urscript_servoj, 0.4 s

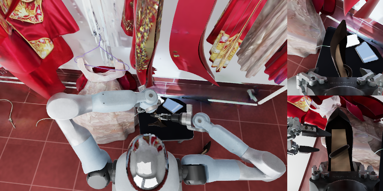R joints -60 5 13 132 131 -31 -3, 327 -55 709, 24 89 -39, 26 -45 -85, 64. L joints 101 71 -97 -113 148 -13 -66, 364 -25 754, 21 -6 -98, 34 -93 13, 103. Camera 2 5 1747, 41 0 -91, -2 -100 -1
servoj([-1.0453, 0.0800, 0.2230, 2.2990, 2.2781, -0.5432, -0.0494]) # right
rq_move(98) # right
servoj([1.7679, 1.2437, -1.6940, -1.9729, 2.5845, -0.2303, -1.1562]) # left
rq_move(1) # left

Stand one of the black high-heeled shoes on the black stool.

rq_move(199) # right
servoj([1.6455, 1.2152, -1.7347, -1.9378, 2.4891, -0.1677, -1.2398]) # left
rq_move(0) # left
